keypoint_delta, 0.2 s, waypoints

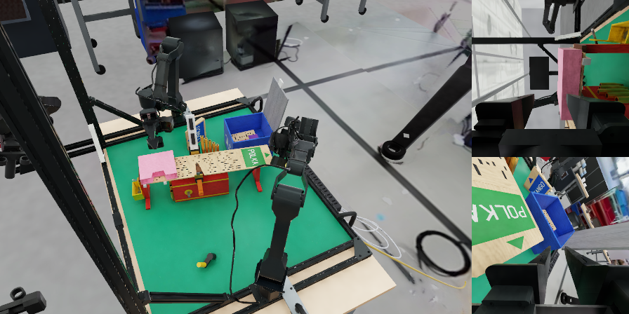R 153 864 934, -42 49 76, 33 -70 63, 22. L -307 856 915, 25 2 -97, 0 100 2, 45. Camera 1052, 0 71 70, 100 0 0

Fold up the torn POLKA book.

R522533471494471520484449509 L500500500500505500500496500
